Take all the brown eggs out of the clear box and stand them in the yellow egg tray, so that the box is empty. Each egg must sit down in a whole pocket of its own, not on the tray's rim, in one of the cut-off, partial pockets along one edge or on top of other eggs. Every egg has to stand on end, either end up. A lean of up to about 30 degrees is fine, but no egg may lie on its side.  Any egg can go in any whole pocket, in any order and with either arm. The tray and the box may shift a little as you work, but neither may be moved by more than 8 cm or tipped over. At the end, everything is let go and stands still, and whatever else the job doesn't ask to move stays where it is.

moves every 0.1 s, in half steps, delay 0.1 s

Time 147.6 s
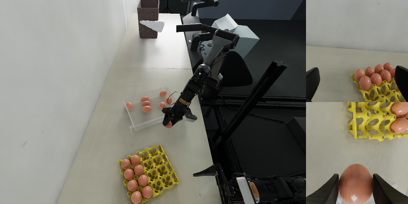C548 R517655347452579461423441475041 L533627270401512496496495600099

R481494412466508492500
R481494410462510490500
R481496422466508492500
R481494420464508494500
R479494414462508492500
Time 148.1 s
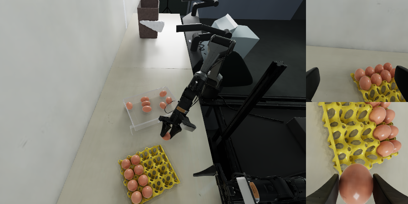C548 R514655329453570446419442496041 L533627270401512496496495600099

R481494428468506494500
R481494426464506492500
R481494418462506490500
R484494436468506492500
R485494432466508490500
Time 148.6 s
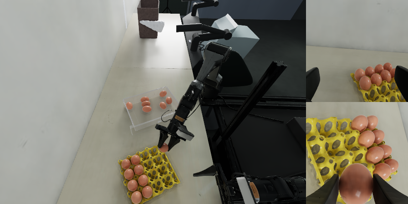C548 R511655316454560434416447510041 L533627270401512496496495600099

R483496426462508488500
R479498418454510484500
R479500418452510480500
R481500422452508478500
R481502426452506476500
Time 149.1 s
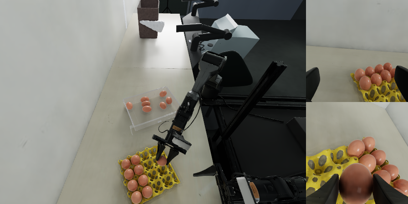C548 R508656301456545423412462528041 L533627270401512496496495600099

R483504432452502476500
R484508436454500476500
R488512442456496476500
R488514450462496478500
R488510464470496482500
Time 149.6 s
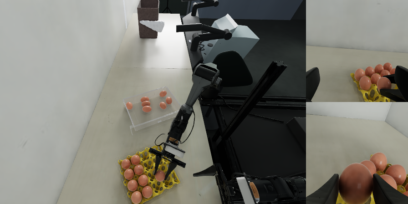C548 R507661288463527411407491536041 L533627270401512496496495600099

R486510474480498488500
R486510482486500492500
R486512486490500496500
R488512488490500498500
R488508490492500498500
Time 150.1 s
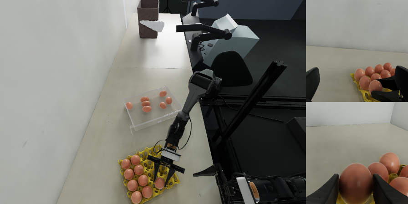C548 R507664284465523409406499535041 L533627270401512496496495600099

R488508492
R488508494
R490508494
R490504496
R490498498
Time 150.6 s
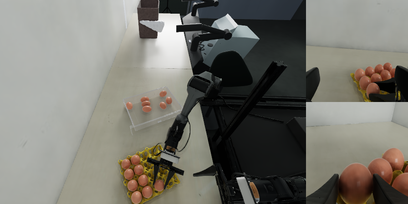C548 R506667283466523409406501535041 L533627270401512496496495600099

R492494498
R492494498
R490494498
R490494498
R492496500
R494498500
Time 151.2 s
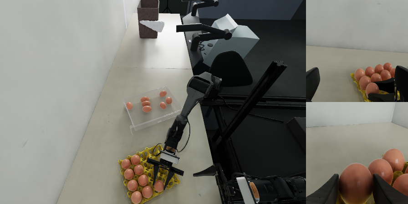C548 R506666283466521408406500535041 L533627270401512496496495600099

R496500502
hold
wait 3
R500500500500500500514
R500500500500500500514
R500498500500500500508
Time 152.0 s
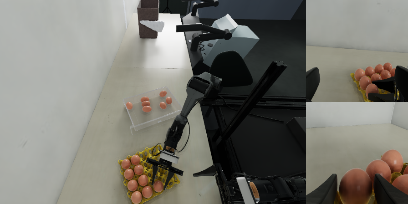C548 R505666283466521408406500535053 L533627270401512496496495600099

hold
R500480508504502500500
R502462514508506500500
R504448530520512498500
R508444540528516496500
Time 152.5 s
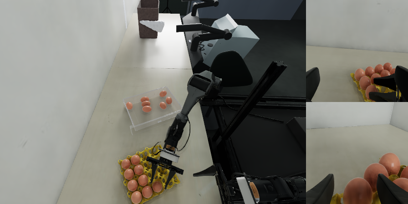C548 R505660286462525411408498539053 L533627270401512496496495600099

R512450548536518492500
R518460552538518490500
R522468558540518486500
R522474562540516484500
R518488544528510486500
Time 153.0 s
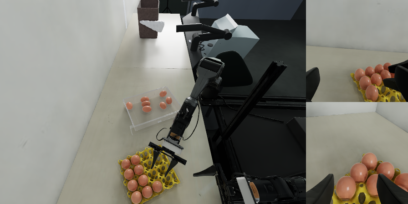C548 R506649296453546425413493549053 L533627270401512496496495600099

R514500526516506492500
R512508512508502494500
R512510506506500496500
R510506504
R510504504
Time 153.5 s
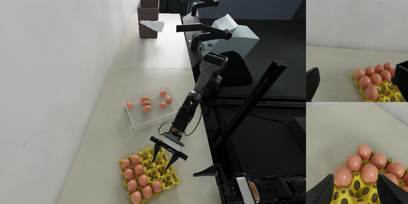C548 R506649298453550427414493551053 L533627270401512496496495600099

R510502504
R506502502
hold
hold
hold
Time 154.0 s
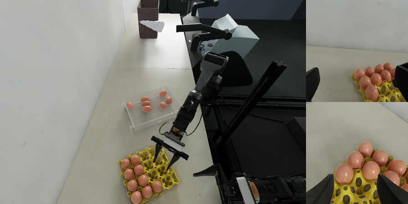C548 R508650298454552428414493550053 L533627270401512496496495600099

R502504530510500502500
R504506560520498504500
R506506558520498506500
R499508568524498508500
R499510578528498508500
R499510584530498508500
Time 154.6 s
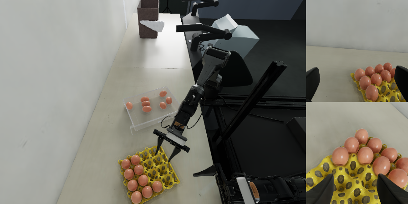C548 R510651312453561436413482546053 L533627270401512496496495600099

R497510586532496508500
R499512588534494510500
R499510582532494510500
R499510584534494510500
R501512586536494510500
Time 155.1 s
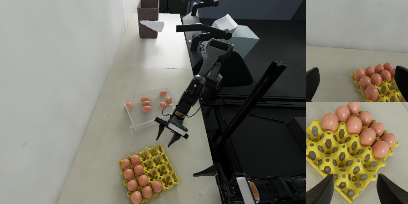C548 R511652329451571449413468538053 L533627270401512496496495600099

R499510576532494508500
R499512578534492508500
R501512584538490508500
R501510570532492506500
R501510574534492504500
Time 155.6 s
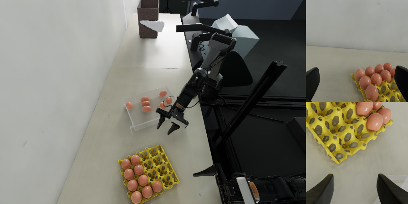C548 R512653345450578463413456524053 L533627270401512496496495600099

R501510580538490506500
R502510566530492504500
R501512572534490502500
R503512580538488500500
R502510562530490500500
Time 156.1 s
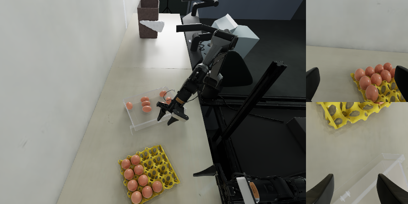C548 R513654359450584479414450507053 L533627270401512496496495600099

R504512564532490496500
R505512572536488494500
R507514584544484490500
R509518586546484486500
R509520582544482482500
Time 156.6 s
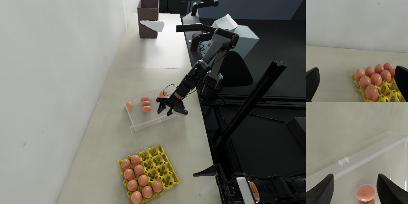C548 R514656374455589497412455485053 L533627270401512496496495600099

R509518578542482480500
R507516572540482476500
R506516566538482474500
R506520560536482472500
R508522552532484472500
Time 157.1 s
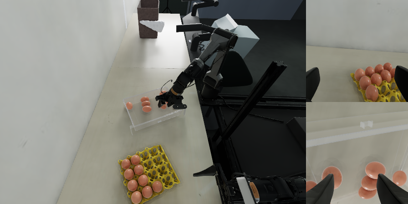C548 R515657386466593514411472465053 L533627270401512496496495600099

R506520540524488474500
R506518532518492478500
R504518526514496482500
R504516522512498484500
R504516520510498484500
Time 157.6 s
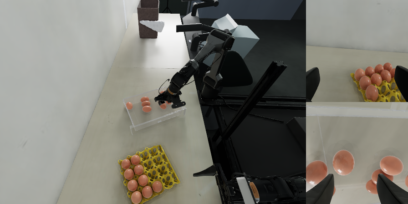C548 R516660393476594525411488456053 L533627270401512496496495600099

R504514520508498484500
R504516518508498484500
R504516518508498486500
R504514512506500488500
R502510508504500492500
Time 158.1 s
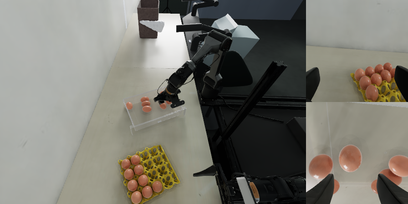C548 R517661396481594529411496454053 L533627270401512496496495600099

R502508504502500494500
R502508502502502494500
R502508502502502494500
R502508502
R502508502
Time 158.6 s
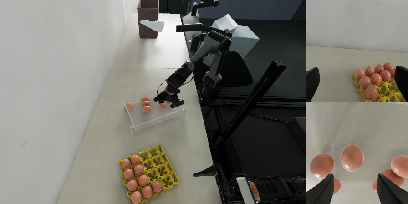C548 R517662397483594530411499455053 L533627270401512496496495600099

R500504502
hold
hold
hold
hold
